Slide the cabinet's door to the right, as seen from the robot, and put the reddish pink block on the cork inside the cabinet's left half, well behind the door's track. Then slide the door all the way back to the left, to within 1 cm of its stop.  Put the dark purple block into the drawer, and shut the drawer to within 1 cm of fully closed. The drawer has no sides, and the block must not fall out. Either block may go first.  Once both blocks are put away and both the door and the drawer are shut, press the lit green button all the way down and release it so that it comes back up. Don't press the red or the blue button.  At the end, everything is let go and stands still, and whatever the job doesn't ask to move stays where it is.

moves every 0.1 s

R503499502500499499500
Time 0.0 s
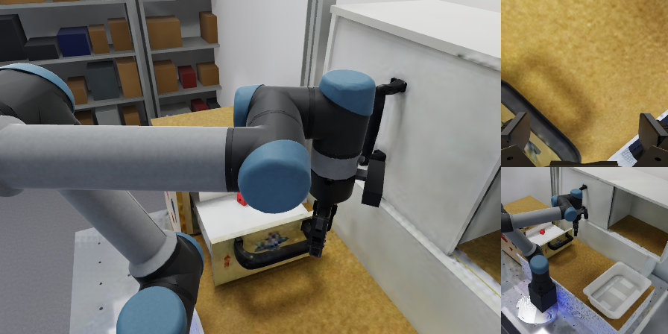C535 R533617359499600500464500407085

R510496506499496495500
R521491514499491489500
R532485524498485482500
R543476535498479476500
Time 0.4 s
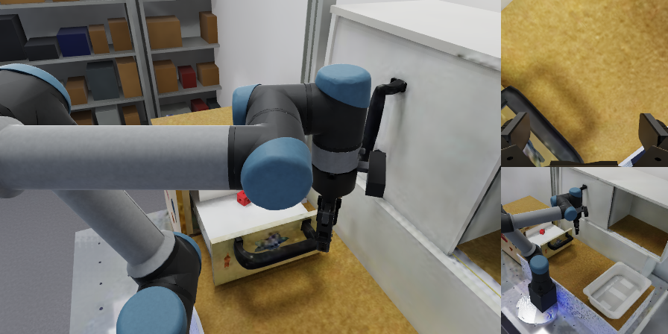C535 R536616361505600499468501405085

R550467548498475470500
R552457560498471465500
R550447571499469461500
R543439580499468459500
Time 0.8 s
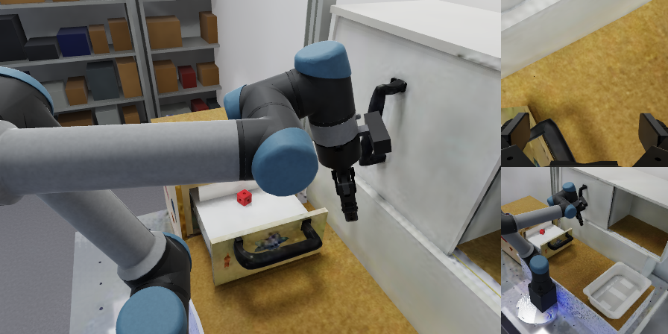C535 R548607373531595502490505401085

R534433585500468458500
R523430586501470460500
R512431582502472462500
R503436574503476467500
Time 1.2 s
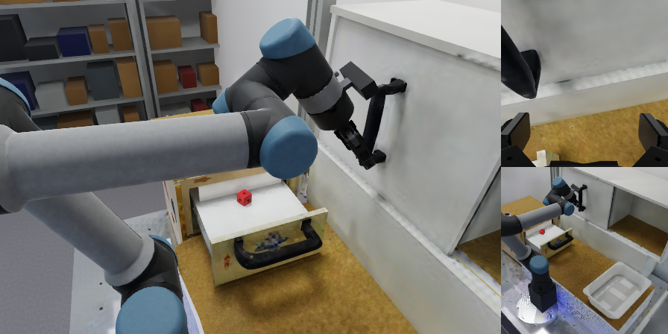C535 R557589395562577516521504402085

R497445562503480472500
R495459546503485479500
R495473529502491487500
R496485517501495492500
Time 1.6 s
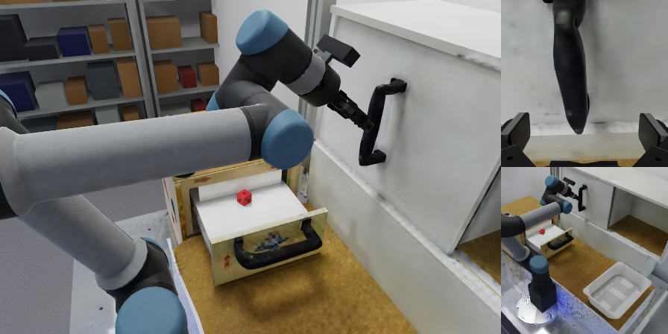C535 R556577407573563527534501406085

R497494508500497497500
R499499504
R499501502
hold
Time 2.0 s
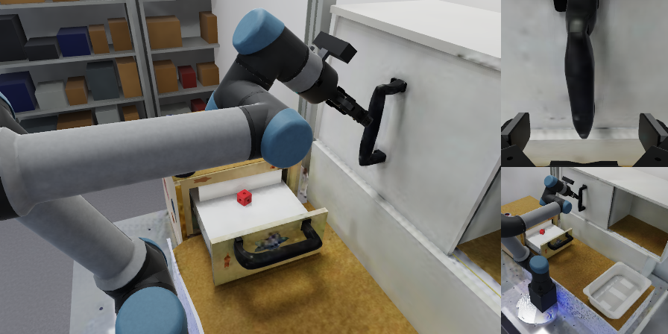C535 R556576409573562529536500407085

hold
hold
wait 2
R505504501500500500473
R510507502500500500473
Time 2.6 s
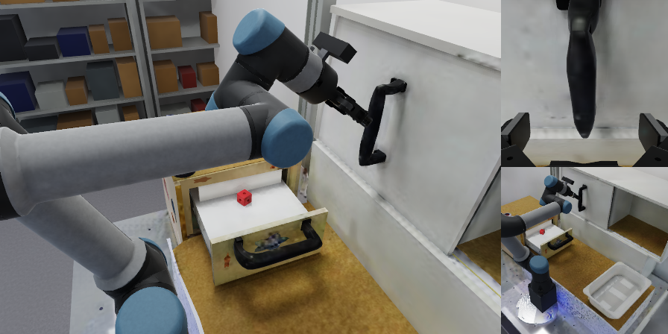C535 R556577409573562529537500407085

R514510503500500500473
R517513504
R517513503500500500484
R518515503
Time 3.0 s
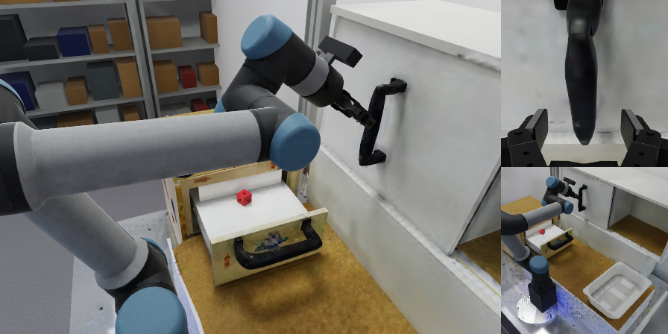C535 R559579410573562529537500407058

R518515503
R519516503
R520516503
R519516503
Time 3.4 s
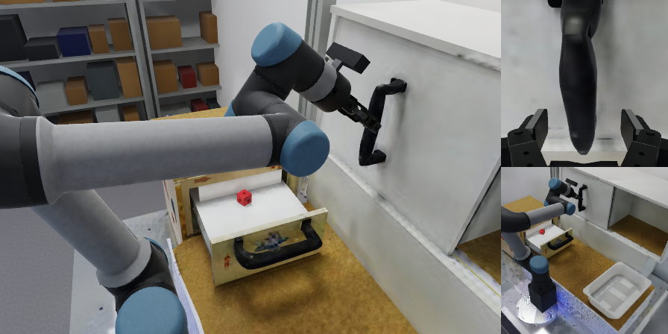C535 R563582411573562529537500407058

R517514501
R516513500
R514511495
R513509492
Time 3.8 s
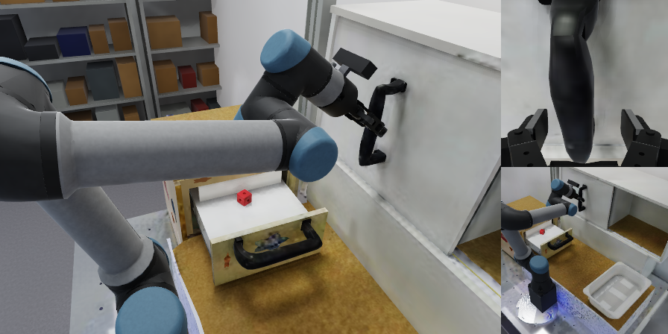C535 R567585412573562529537500407058

R512507486
R511505482
R511504479
R510503477
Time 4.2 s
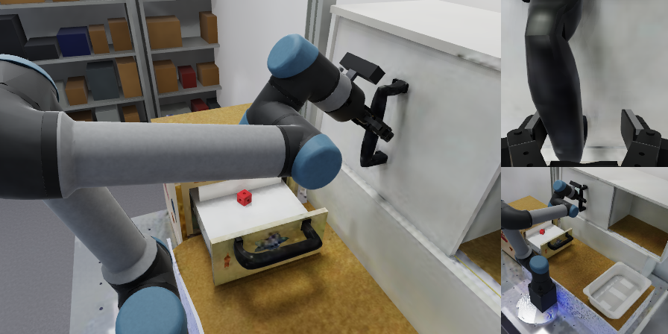C535 R570586409573562529537500407058

R510503475
R509502474
R509502475
R509502475
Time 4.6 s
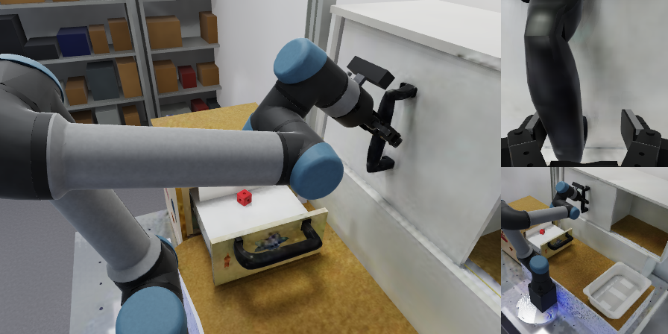C535 R572586404573562529537500407058

R509502475
R509502475
R509502474
R509502474
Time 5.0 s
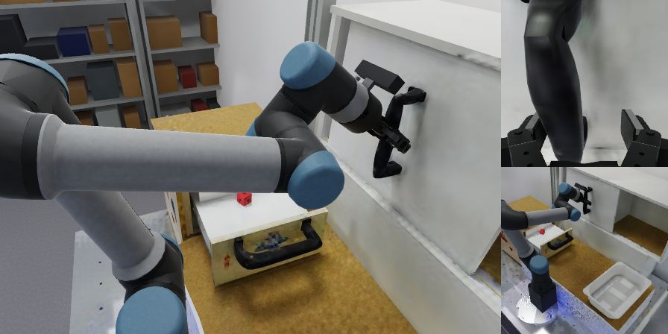C535 R574586398573562529537500407058

R508502474
R508502475
R508502475
R508502475
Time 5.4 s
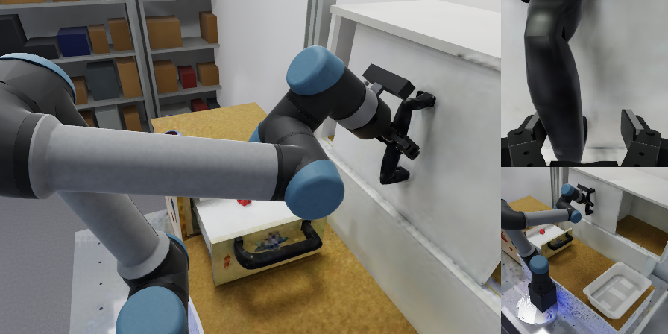C535 R577586392573562529537500407058

R508502475
R509502475
R509502474
R509502474
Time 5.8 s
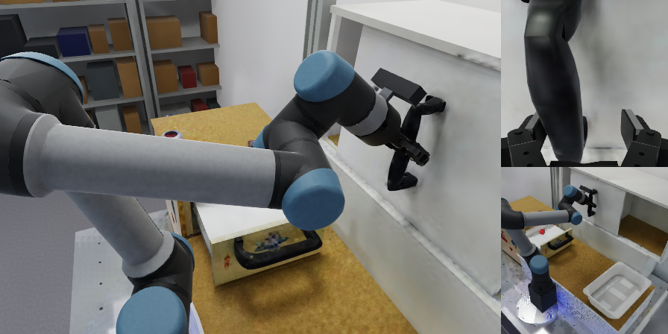C535 R579586387573562529537500407058

R508502475
R508502475
R508502475
R508502475
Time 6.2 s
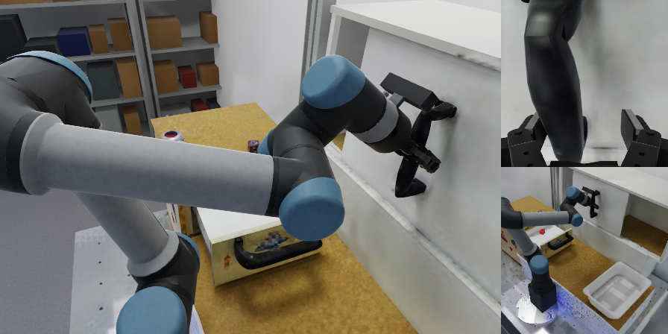C535 R581587381573562529537500407058

R508502475
R509502475
R509502475
R508502475
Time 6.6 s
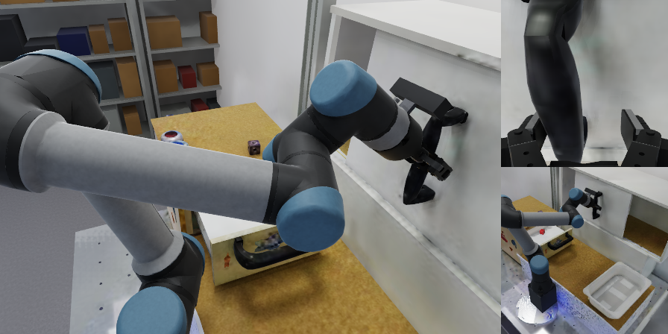C535 R583587377573562529537500407058

R508502475
R508502475
R508502475
R509501475
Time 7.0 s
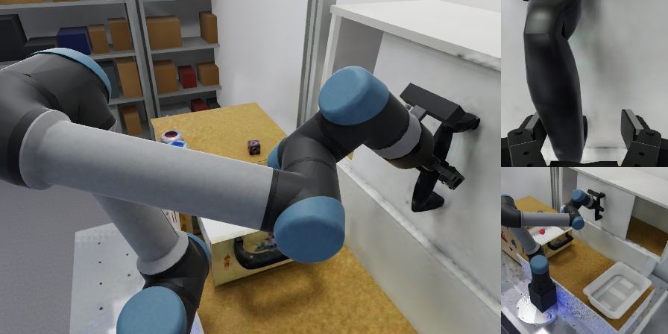C535 R585587371573562529537500407058

R509501475
R509501475
R509501475
R509501475
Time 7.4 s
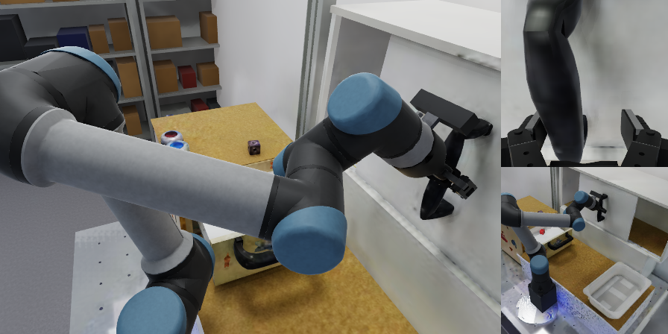C535 R587587365573562529537500407058

R509500475
R510500474
R510500474
R510500474
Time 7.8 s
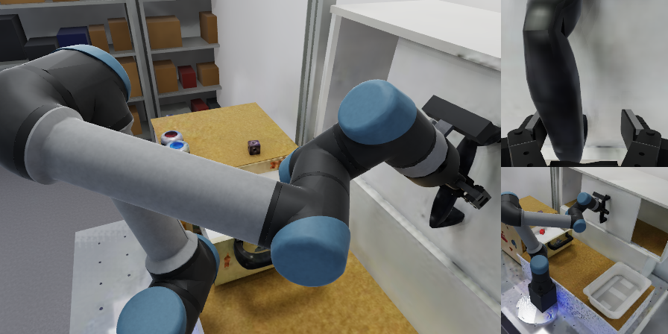C535 R590587360573562529537500407058

R510500474
R509500475
R507500478
R505500480
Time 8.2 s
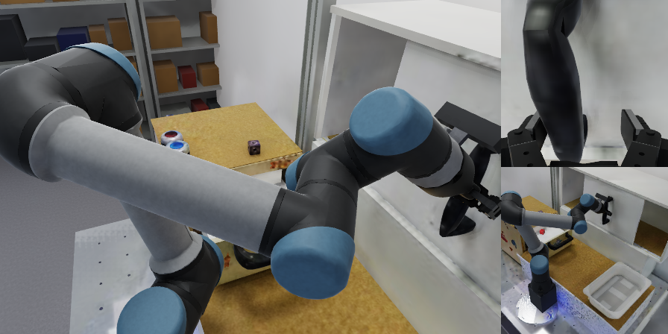C535 R592588354573562529537500407058

R501499484
R497499487
R490499490
R485498491
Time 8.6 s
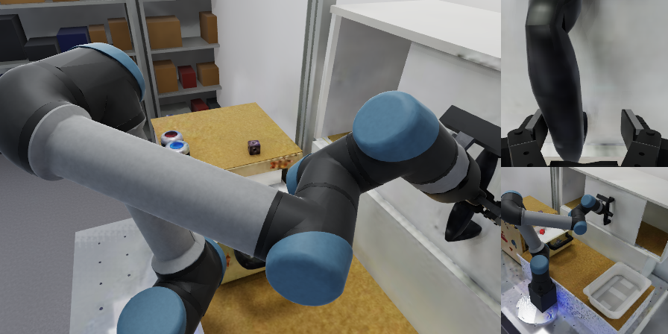C535 R591587351573562529537500407058

R480499493
R478499493
R478499494
R479499494
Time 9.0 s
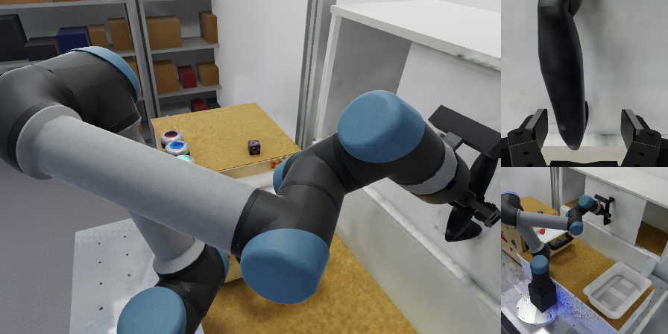C535 R586587350573562529537500407058

R484499496
R485498496
R487497496
R488497496
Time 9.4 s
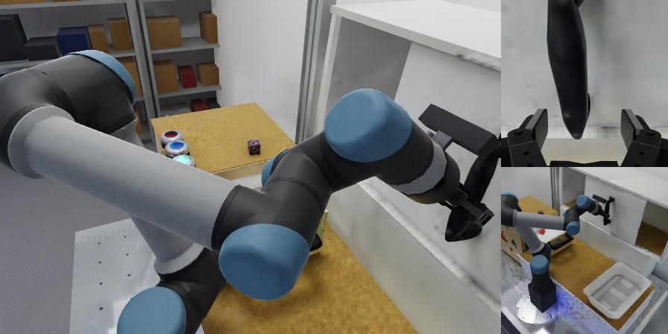C535 R583586349573562529537500407058

R488495496
R488493495
R487489495
R486486494
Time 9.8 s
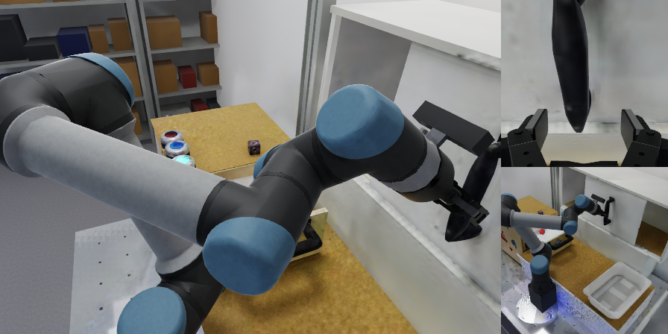C535 R580584348573562529537500407058

R486483493
R486483494
R490486495
R493490496
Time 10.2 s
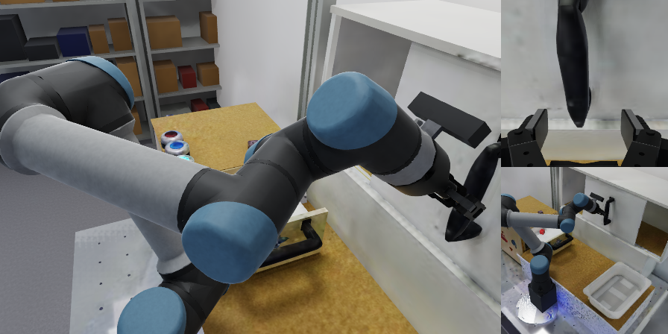C535 R577581347573562529537500407058

R496494497
R498496498
R499497498
R499498498
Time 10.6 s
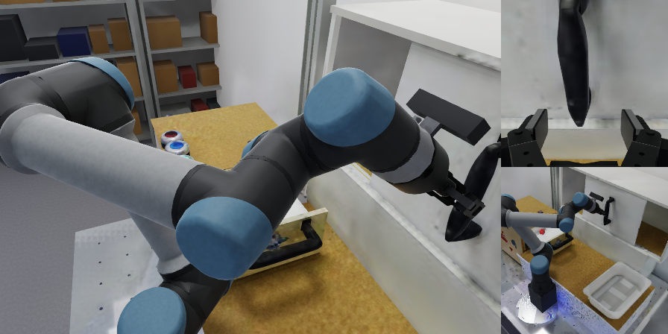C535 R576580347573562529537500407058

R500498499
hold
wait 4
R500503503500498500500
R500511514499494501500
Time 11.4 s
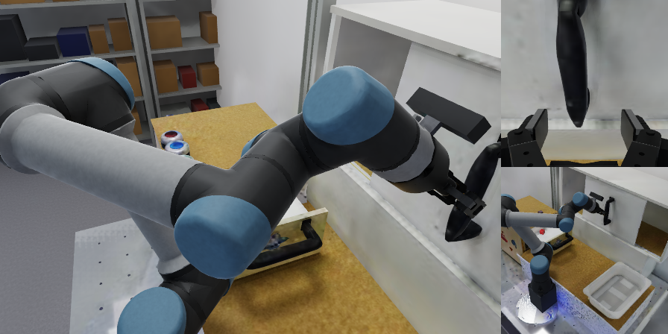C535 R576579347573562529537500407058

R499522531497486503500
R496537552495476505500
R490552573493466506500
R482565593492456507500
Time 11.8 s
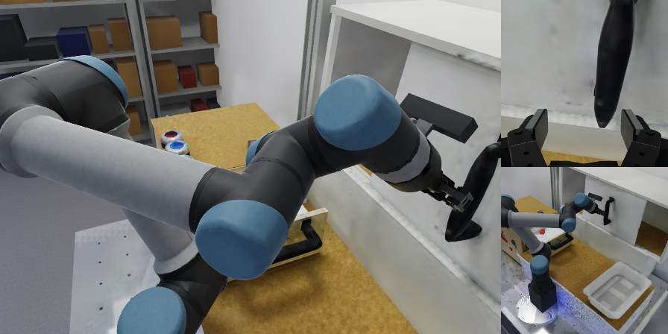C535 R576584355568564536549498413058

R470576611491448507500
R472562590493458506500
R459568599493453506500
R444574606494448505500
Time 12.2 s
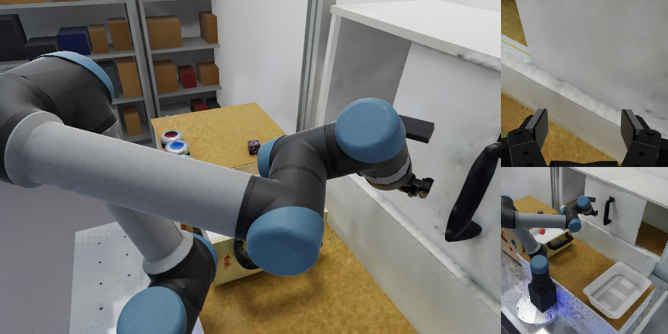C535 R569602381544571555581495441058

R452560585495457504500
R435567594496451504500
R419571598497446504500
R431558578498456504500
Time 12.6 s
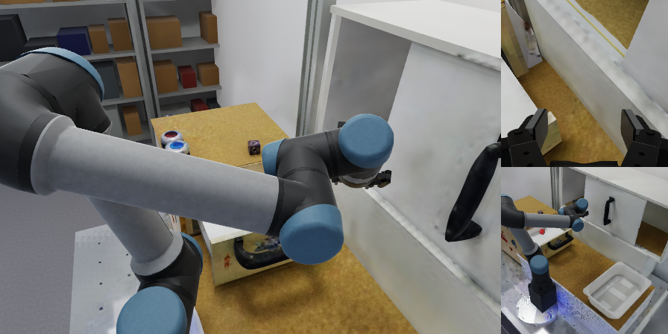C535 R555617404517575564598496478058

R414563581499451504500
R401564578500448504500
R418551561501458503500
R406553559502455503500
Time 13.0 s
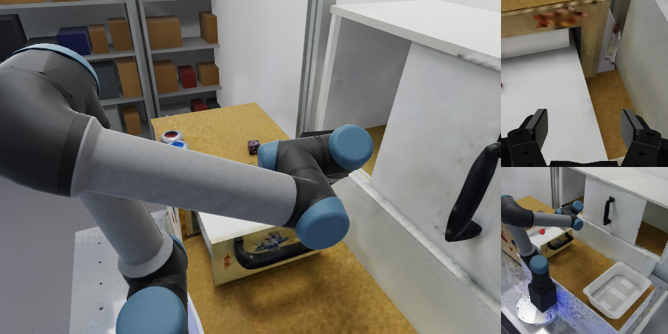C535 R535631422490575565598498518058

R401552553503455503500
R395552548504455504500
R396548540504457504500
R408541530504463504500
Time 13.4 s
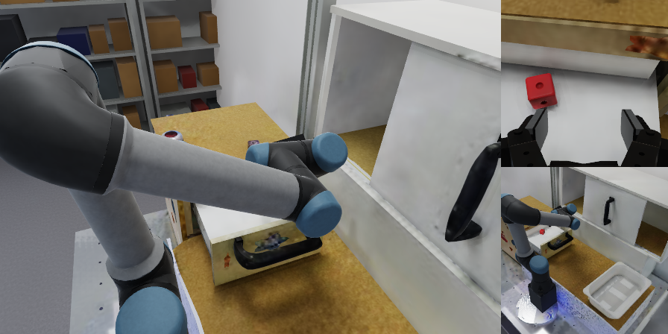C535 R515641433468573560588499548058

R429531520503472504500
R452521512502482503500
R471513506501490502500
R483508503500495502500
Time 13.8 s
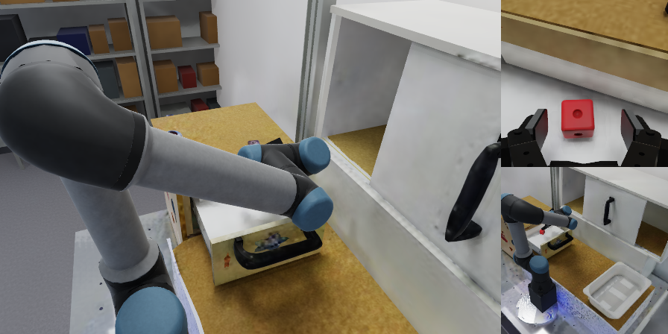C535 R499647438454571553575499566058

R490505501
R493504500
R495503499
R496503499
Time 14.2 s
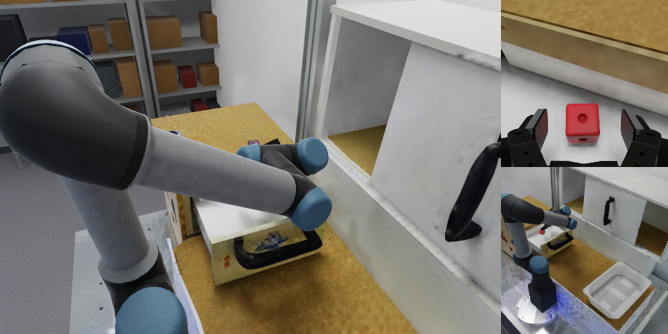C535 R498648438453571552574500567058

R497502499
hold
hold
hold
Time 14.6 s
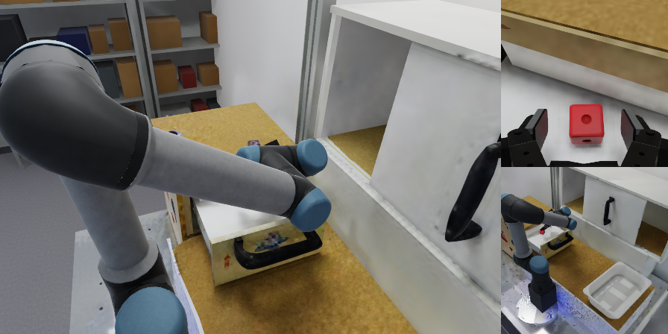C535 R497649437452571552574501568058

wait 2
R500503502
R499507503501499499500
R498511504
R497513505
R496513505
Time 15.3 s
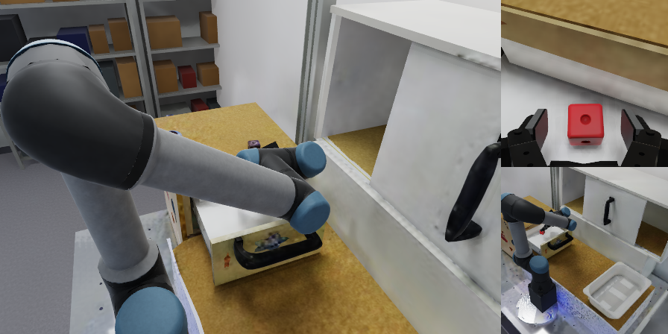C535 R496651438452571552573500568058

R496513505
R497511504
R497510504
R498509504500499500500
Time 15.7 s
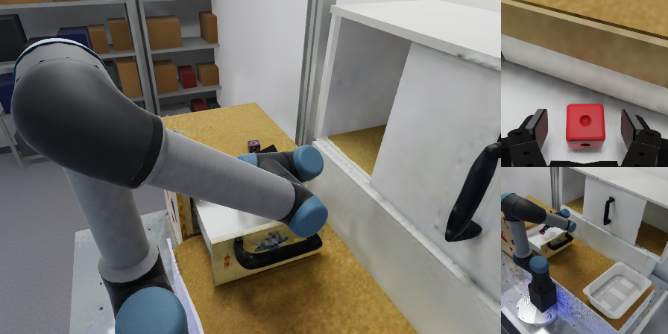C535 R496654439452571552573500568058

R498508503
R498508503
R498507503
R498507503
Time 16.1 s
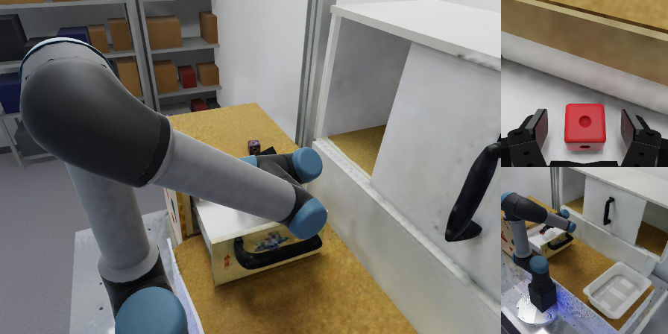C535 R495656440451571552573500569058

R498506502
R498506502
R499505502
R499505502
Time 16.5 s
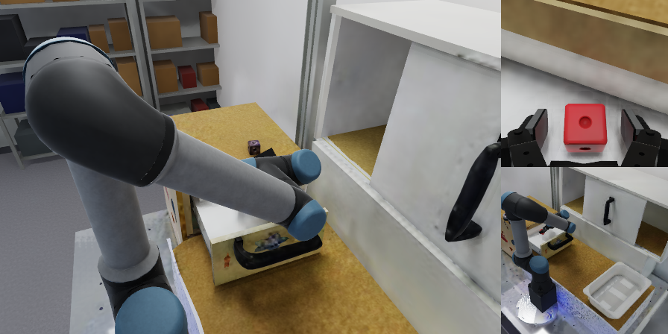C535 R495657440451571552572500569058

R499504502
R499504502
R499504502
R499504502
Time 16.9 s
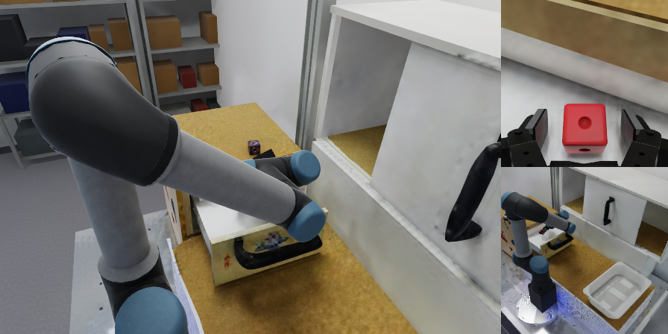C535 R494658441451571552572500569058

R499504502
R499504501
R499504501500499500500
R499504501
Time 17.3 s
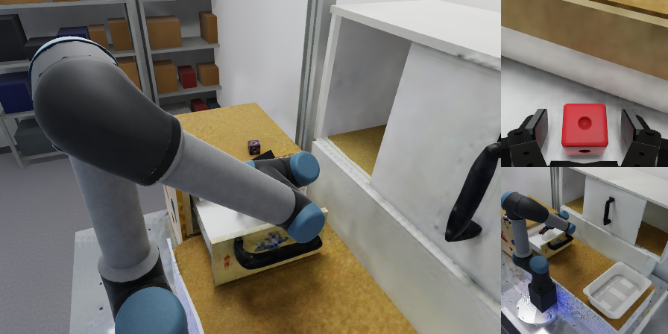C535 R494659441451571551572500569058

R499503501
R500502501
hold
hold
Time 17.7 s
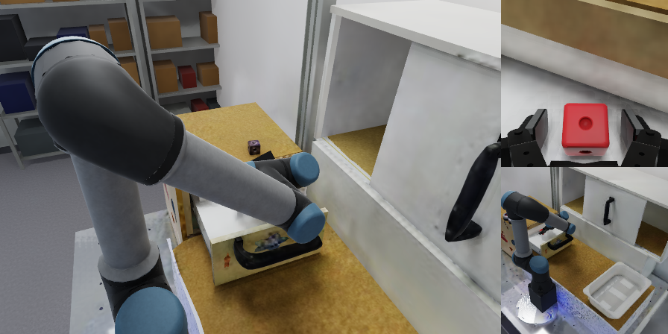C535 R494659441451570551572500569058

hold
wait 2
R501499501500500500460
R501499501500500500460
R500499500500500500460
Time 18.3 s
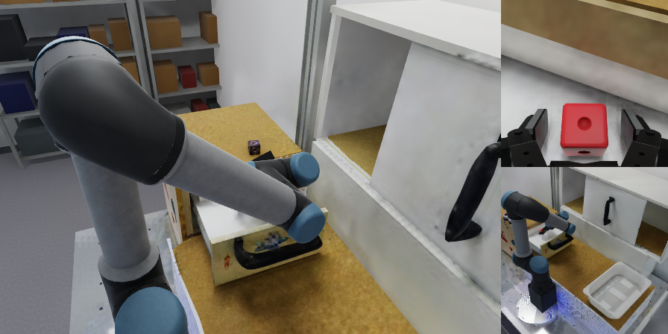C535 R494660441451570551572500570058

hold
R500500500499500500460
R500500500499500500467
R500499500500500500469
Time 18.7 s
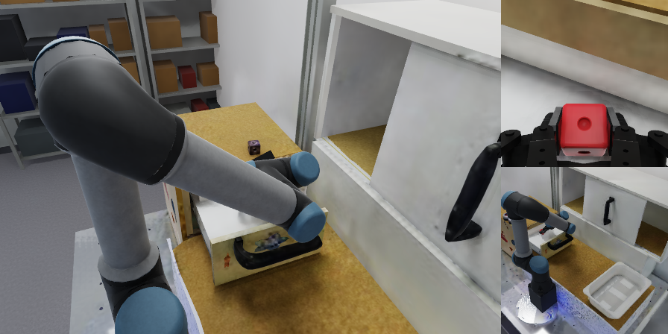C535 R494659441451571551572500570031

R500499500500500500469
R501494497500500500469
R502489495
R503484492
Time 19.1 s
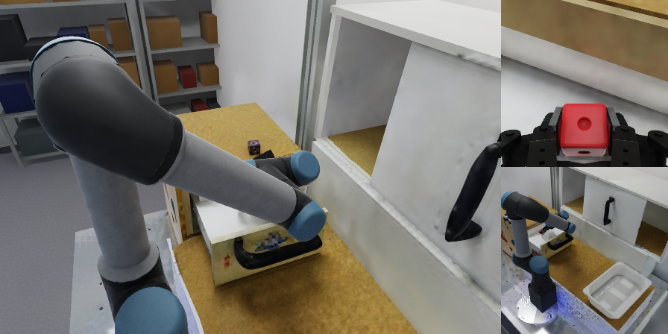C535 R494659441451571551572500570031

R504480491
R505479490
R505478489
R505480490
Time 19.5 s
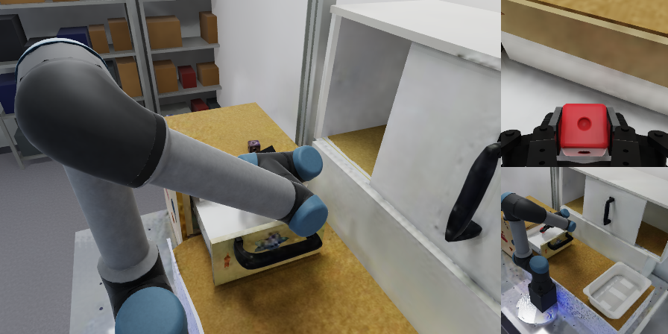C535 R495654439450571550572500570031

R504485493
R503490495
R503494497
R502497498
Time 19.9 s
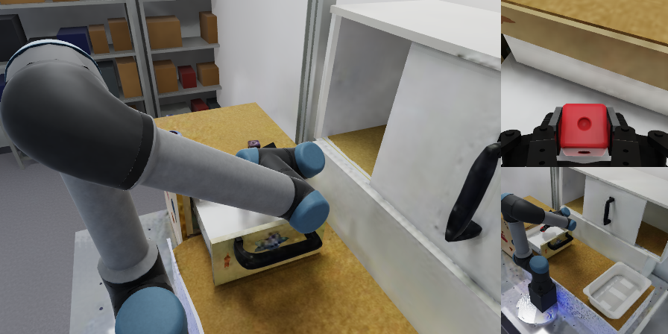C535 R495651437450571550572500570031

R502498499
R502499500
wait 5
R502498500499501500490
R508493501497504499490
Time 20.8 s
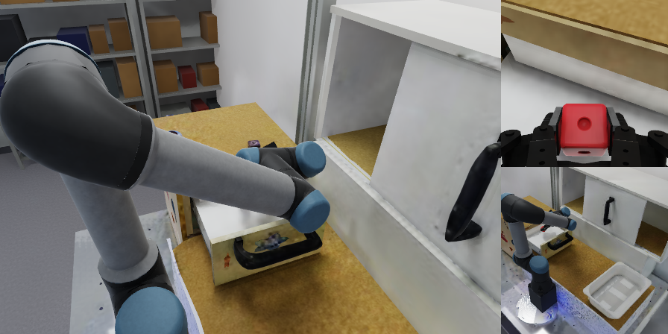C535 R496650437451571551572500570031

R516485503493508499490
R526475505489512497490
R536465507486517496490
R542455508484521495490
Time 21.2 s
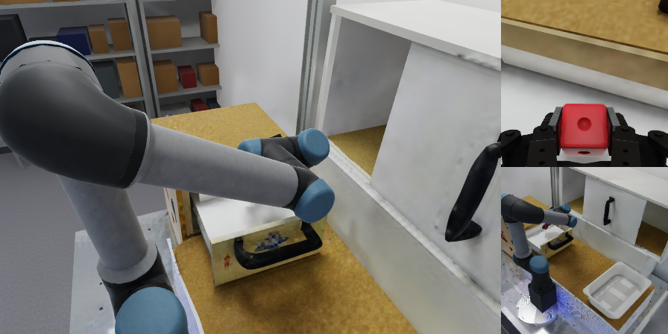C535 R500646438456575549577503564031

R546446509483525494490
R547440508484528494490
R545437508485529493490
R541439506488528494490
